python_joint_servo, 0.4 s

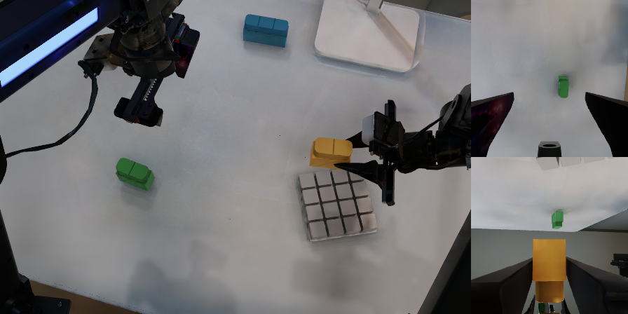R joints -13 132 72 -50 -59 -117, 337 -175 165, 0 89 -46, -100 -1 -1, 30. L joints -24 110 91 -69 5 -99, 335 102 294, -3 -10 -99, -98 22 1, 83. Camera -25 -47 956, 39 6 -92, 14 -99 0
right.servo_j([-0.235, 2.295, 1.254, -0.873, -1.031, -2.049])
right.gripper.move(0.030)
left.servo_j([-0.415, 1.915, 1.583, -1.210, 0.089, -1.727])
left.gripper.move(0.083)

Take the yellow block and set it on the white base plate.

right.servo_j([-0.304, 2.704, 1.632, -1.268, -0.823, -2.546])
right.gripper.move(0.000)
left.servo_j([-0.417, 1.914, 1.583, -1.215, 0.086, -1.715])
left.gripper.move(0.084)
